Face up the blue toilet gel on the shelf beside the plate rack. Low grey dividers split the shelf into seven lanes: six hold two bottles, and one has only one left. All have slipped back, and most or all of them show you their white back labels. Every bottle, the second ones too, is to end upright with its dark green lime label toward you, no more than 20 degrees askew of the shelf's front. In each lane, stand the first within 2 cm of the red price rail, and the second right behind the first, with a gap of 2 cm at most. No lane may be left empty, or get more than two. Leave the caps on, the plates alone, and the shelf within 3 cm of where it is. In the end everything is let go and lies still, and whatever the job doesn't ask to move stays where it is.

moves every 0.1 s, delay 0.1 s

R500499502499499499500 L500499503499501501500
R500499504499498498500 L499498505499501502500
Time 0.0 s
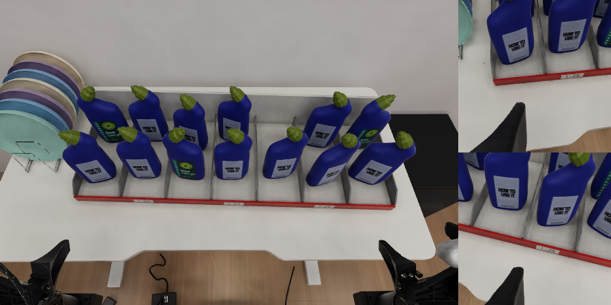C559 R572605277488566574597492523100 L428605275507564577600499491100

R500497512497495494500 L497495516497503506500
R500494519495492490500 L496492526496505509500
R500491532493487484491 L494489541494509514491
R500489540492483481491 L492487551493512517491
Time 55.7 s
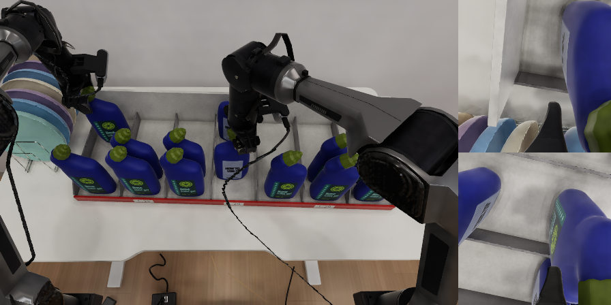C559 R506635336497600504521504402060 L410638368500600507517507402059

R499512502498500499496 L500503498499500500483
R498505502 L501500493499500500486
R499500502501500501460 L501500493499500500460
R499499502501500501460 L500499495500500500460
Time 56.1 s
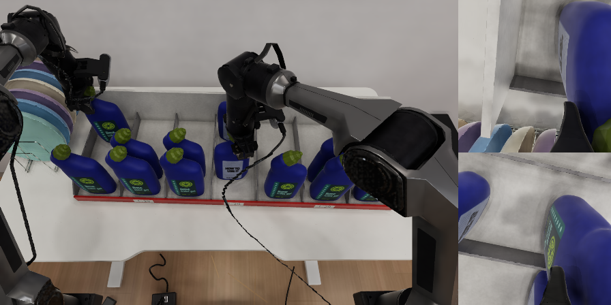C559 R506638336498600502521502402042 L410640367500600506518506402035

R499499502501500501460 L500498497500500500466
R499499501501500501464 L500498498500500500466
R499499501500500501464 L500498498500500500466
R499499501500500501464 L500498498
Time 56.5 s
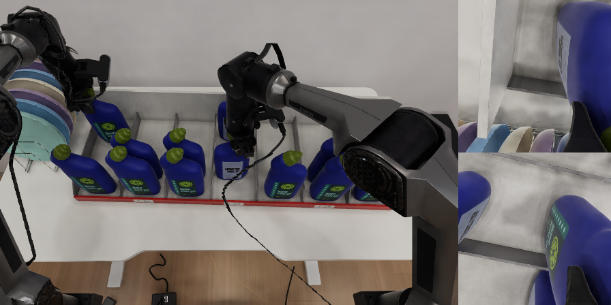C559 R506638336498600502521502402037 L410640367500600506518506402035

R501491500501500501490 L499491496501500500490
R501483498503500502490 L498484495502500500490
R504481496502500502490 L496483492
R505480494 L494481492
R503480497502500503490 L495481496503500500490
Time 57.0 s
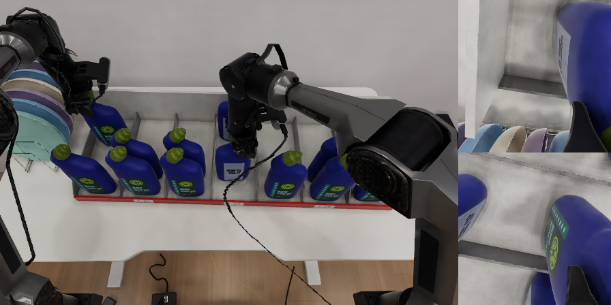C559 R507638334499600501521501402037 L410640363500600503518503402035

R500481500503500503490 L496481501504500500490
R499482502503500503490 L496482505505500500490
R498483503503500503490 L497482506506500500490
R498484503503500503490 L497483506505501500490
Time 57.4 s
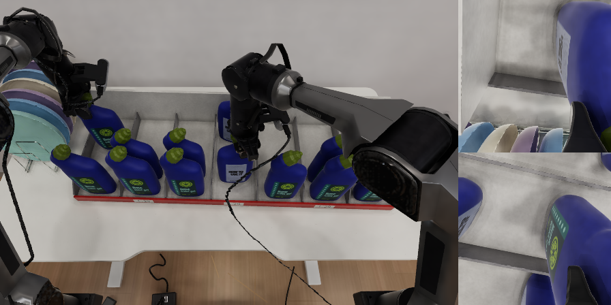C559 R508637334499600501521501402037 L410639362500600502518502402035

R498484503503500503490 L497483507505501500490
R498486503502500503490 L498485507505500500490
R498491502 L499489506504500500490
R498496501 L500494503
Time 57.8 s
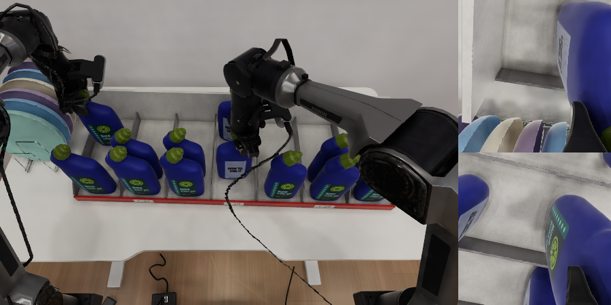C559 R508634334497600503521504402037 L409636363499600506518506402035

R498498501 L500498502
R498498501
R499498500
R499500500
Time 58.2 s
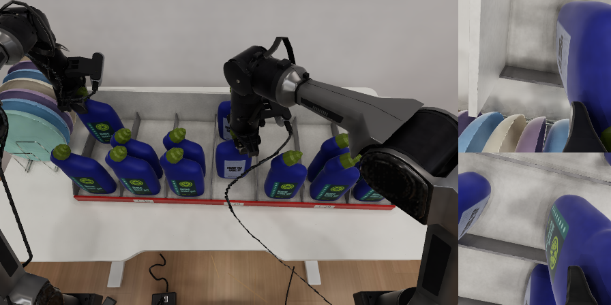C559 R507633334496600504521504402037 L408635363499600506517506402035

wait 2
R501502501500493499490 L500501500
R501505502500486498490 L500502499499501500490
R501504503500465498490 L499502494498502499490
R502504503500449497490 L498503490497503499490
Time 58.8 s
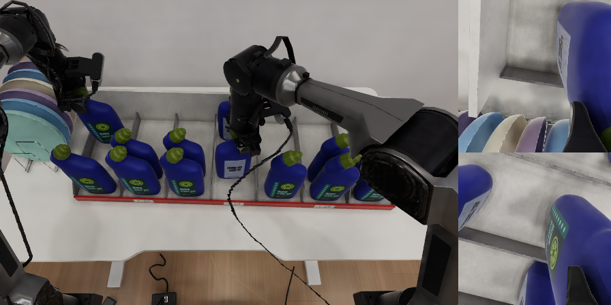C559 R507633334496600503536505407037 L408635363500600506517506402035

R500505502501435496490 L498503484497503499490
R499505500501430496490 L498504479497504500490
R495505498501427495490 L498503476498504500490
R492505497501426495490 L499503476499504500490
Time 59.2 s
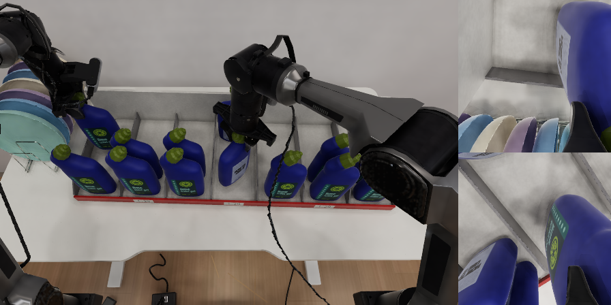C559 R508633335496600501590504456037 L408635357501600503513503401035

R490505495501426495490 L499503476499504500490
R488505492501425495490 L499504477499504500490
R488505490501425495490 L499504477499504500490
R489505489501425495490 L499504478499504500490
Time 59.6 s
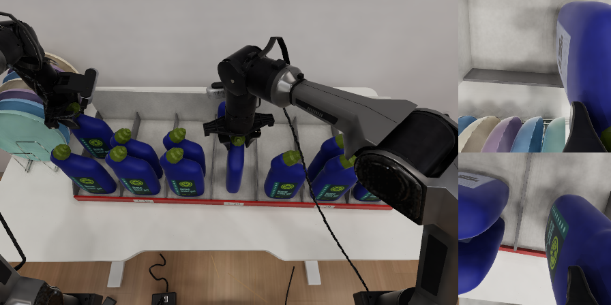C559 R504633334498600499593502537036 L407635350501600503508503400035

R491506486501425496490 L499504479499504500490
R492506483501425496490 L500504480500504500490
R494506481501427497490 L500504482499504500490
R495505480502430497490 L500504483499504500490
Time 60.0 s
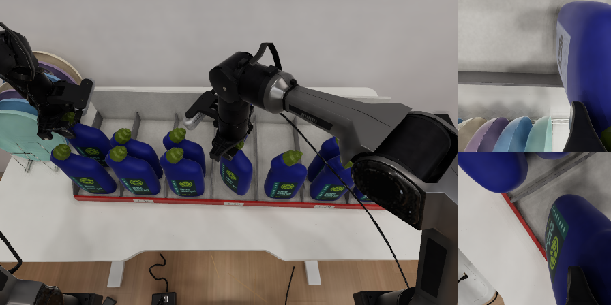C559 R502633330502600498535501594036 L407635343501600503504503400035

R495505485502446499490 L500506487499503500490
R496506489501462500490 L500508490
R497510493501480500490 L500512494
R498513496500491500490 L500514496
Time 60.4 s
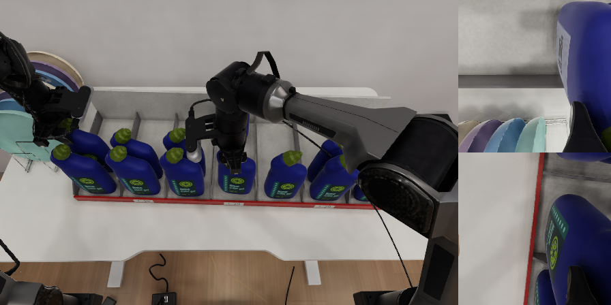C559 R501634327502600500486501599036 L407636340501600503501503400035

R499511497500497500490 L500512497
R499508497 L501509497
R499507497 L501507497
R499506497 L501507496
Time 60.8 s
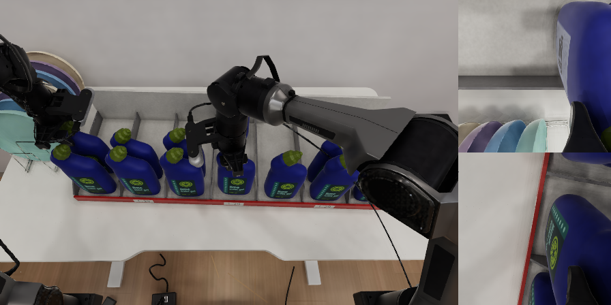C559 R500636327502600500484500599036 L407637340501600504501504400035

R499505497 L501507496
R499505497 L501507496
R499505497 L501506497
R500504498 L500504498
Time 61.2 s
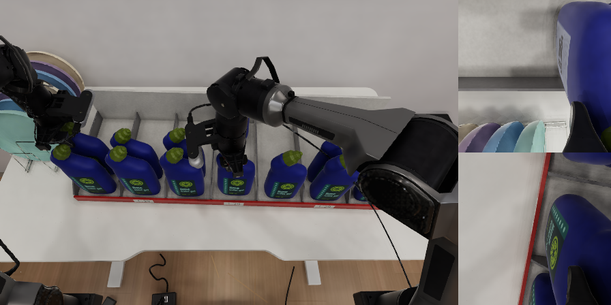C559 R500636326502600500483500599036 L407638340501600503501503400035

R500503499 L500503499
L500503500
hold
hold
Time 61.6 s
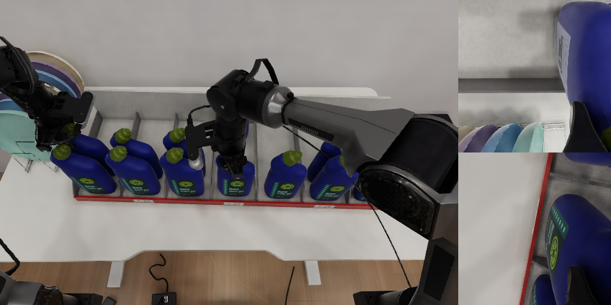C559 R500637326502600500483500599036 L407639340501600503501503400035

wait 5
R499503500 L500502500
R499506500500500499490 L500504500
R499506501500500499517 L499504500500501500514
R500504500500500499517 L500503500500501500510
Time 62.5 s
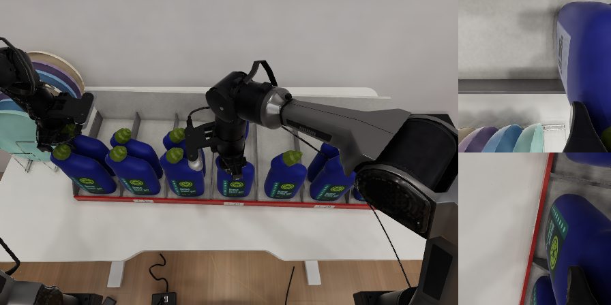C559 R500638326502600500483501598037 L407639340501600503501503400035

R500502501500500499515 L500501500500501500508
R501503500 L500502498
R501504500 L500504497
R502505499 L499504497
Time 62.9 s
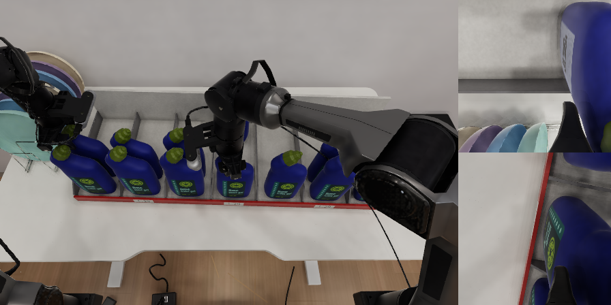C559 R499637326502600500482500598052 L407639341501600504500504400044

R502504499 L499504497
R503497499 L500497496
R503489498 L500489495497500500500
R503469499502500501500 L500471496498500500513
R503452499504500503500 L500455496498500500513
R503446499506500506508 L501451497501498500520
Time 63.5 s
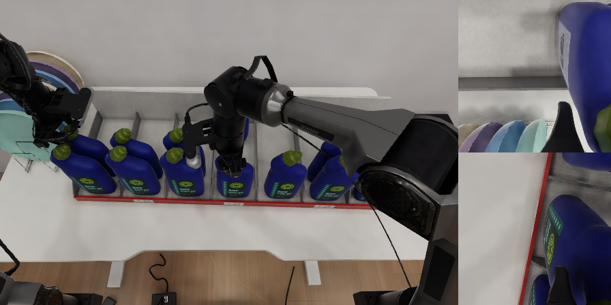C559 R499630326500600502483498598052 L407632341502600504500504400056

R503449499507501507508 L502454497504497501514
R512466496505503504500 L512469499504485499507
R520479493503504500500 L522481502503473497500
R537489486501507496500 L542489508501457494500
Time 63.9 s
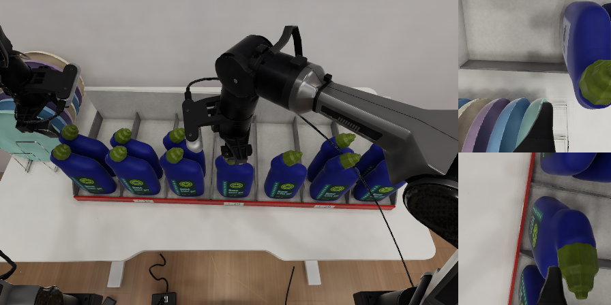C559 R501616326493599509485490598060 L409620341501600509513509401070

R551494482499509494500 L558492512500446491500
R564494478500510493500 L573492516502439488500
R572493478501511494500 L582495518504436487500
R576493477504511496500 L587497520505436485500
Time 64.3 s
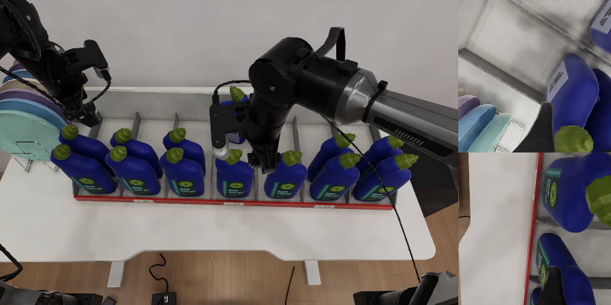C559 R518613318500599510493490599060 L431617345503599513568507427070

R576493477507511498500 L588497523506436484500
R574494477509511500500 L586497524506436483500
R573494478510510501500 L585497525506436482500
R572495478510510502500 L585497525505437479500
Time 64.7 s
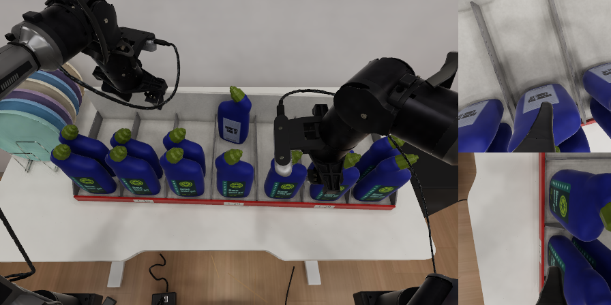C559 R543609310502598518506482598060 L462616352507597523599495490070

R572496478509509502500 L585497525505438478500
R571498477509508501500 L583498524504438476500
R568498476508508502500 L582498523503439475500
R556500478507507503500 L569499519501442475500
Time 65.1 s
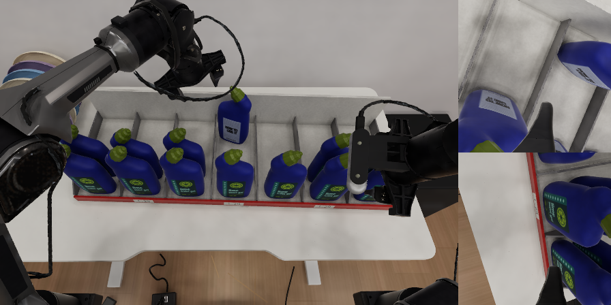C559 R568607303503596529519471594060 L491615361512593534579470554070

R546500482506505503500 L556500515499446475500
R529501488504503502500 L535502510498459482500
R517502492502501502500 L520502506498471488500
R505503495 L508502503499485495500
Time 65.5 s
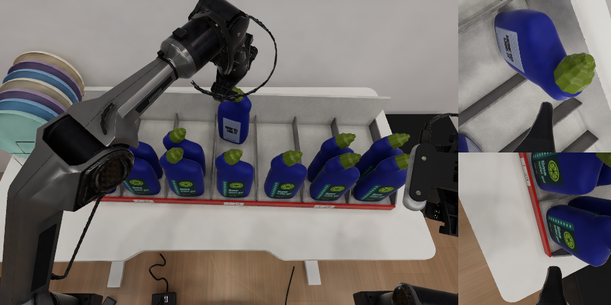C559 R581605299503594535525466590060 L507615366514591540534458584070

R501504496 L502501501500493499500
R498505496
R498505497
R498505497
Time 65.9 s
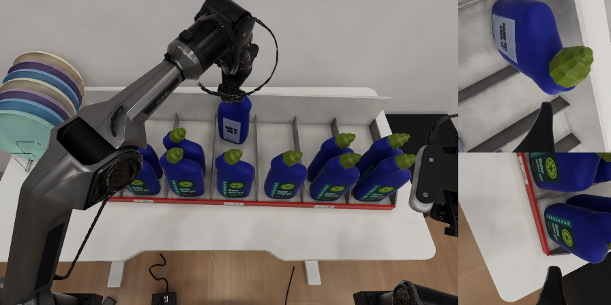C559 R582605299502594535526465590060 L508615366514591540528458586070

R498504497
R498503497
R499502498
hold
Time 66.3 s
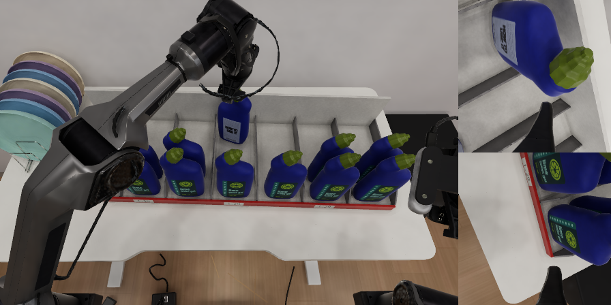C559 R581606298501594534526467591060 L508615366512591541529458586070

hold
hold
L500512503499500501500
L501523505497499502500
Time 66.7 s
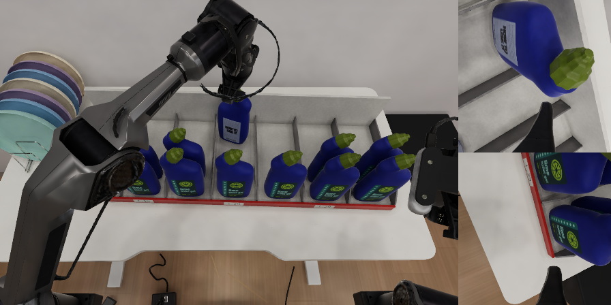C559 R581606298501594534526467591060 L508616366512591540529458586070

L502541509495499503500
L502554513494499504500
L500552513494499503500
L499546511495499502500
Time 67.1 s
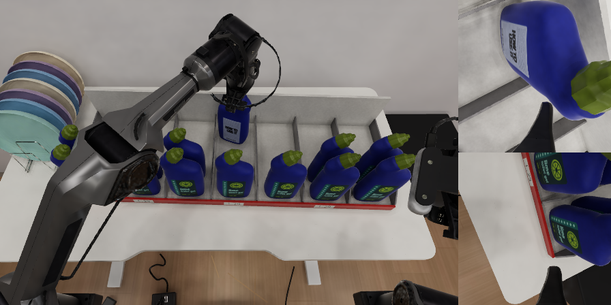C559 R581606298501594534526467591060 L509631369507593536530464588070

L499528507497499501496
L501513504
L499503497498500499489
L497499491496500500491
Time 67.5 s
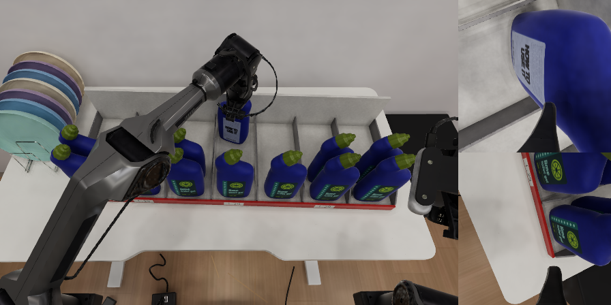C559 R581606298501594534526467591060 L508639370505594533530467590062

L493499482493500501490
L491498475492500501494
L492498474492500501489
L494500477493500501492
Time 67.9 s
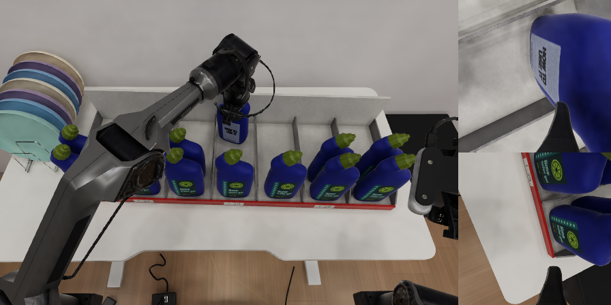C559 R581606298501594534526467591060 L504639364502596527531474591049

L498500485495500500460
L500499491497500499460
L501499494498500498466
L502498494498500498466
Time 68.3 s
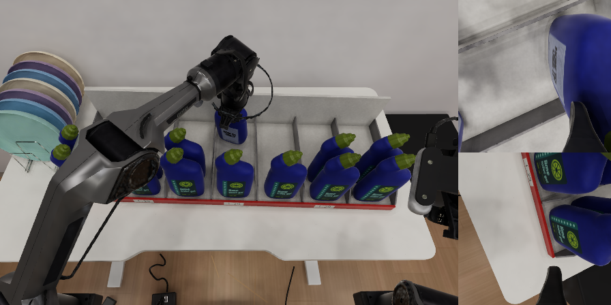C559 R581606298501594534526467591060 L504640362501597525532476592035

L502498495498500498466
L503491490498500498490
L504484486499500497490
L506482479497500496490
